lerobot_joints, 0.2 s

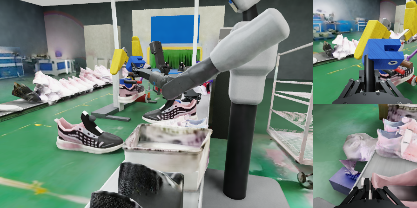R joints 42 21 -73 -89 35 8 53, 226 173 92, -42 87 -26, 90 42 -5, 4. L joints -86 86 122 -102 -85 -44 -21, 486 292 250, 80 -58 16, -59 -81 0, 17. Camera 146 1144 328, 27 -93 -25, -96 -28 1
{"right_j1.pos": 41.8, "right_j2.pos": 21.1, "right_j3.pos": -72.6, "right_j4.pos": -89.4, "right_j5.pos": 34.5, "right_j6.pos": 7.9, "right_j7.pos": 53.4, "right_grip.pos": 6, "left_j1.pos": -86.2, "left_j2.pos": 86.0, "left_j3.pos": 121.7, "left_j4.pos": -101.9, "left_j5.pos": -85.3, "left_j6.pos": -43.9, "left_j7.pos": -20.8, "left_grip.pos": 23}

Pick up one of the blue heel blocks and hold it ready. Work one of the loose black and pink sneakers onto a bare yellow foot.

{"right_j1.pos": 41.6, "right_j2.pos": 20.9, "right_j3.pos": -72.5, "right_j4.pos": -89.2, "right_j5.pos": 34.7, "right_j6.pos": 8.1, "right_j7.pos": 53.6, "right_grip.pos": 0, "left_j1.pos": -86.2, "left_j2.pos": 86.0, "left_j3.pos": 121.7, "left_j4.pos": -101.9, "left_j5.pos": -85.3, "left_j6.pos": -43.9, "left_j7.pos": -20.8, "left_grip.pos": 0}
